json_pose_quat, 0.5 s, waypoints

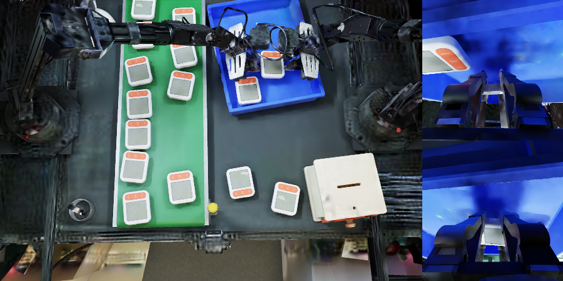R 154 -211 45, 3 51 -86, -100 -1 -4, 15. L 154 -129 42, -1 -67 -74, 100 -2 0, 15. Camera -304 11 989, 24 -1 -97, -2 -100 0
{"right": {"position": [0.154, -0.211, 0.045], "rotation": [0.200, -0.689, 0.674, 0.175], "gripper": 0.015}, "left": {"position": [0.154, -0.129, 0.042], "rotation": [0.254, 0.665, 0.653, -0.258], "gripper": 0.015}}

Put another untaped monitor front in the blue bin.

{"right": {"position": [0.149, -0.219, 0.023], "rotation": [0.187, -0.683, 0.683, 0.179]}, "left": {"position": [0.148, -0.133, 0.038], "rotation": [0.261, 0.664, 0.648, -0.266]}}
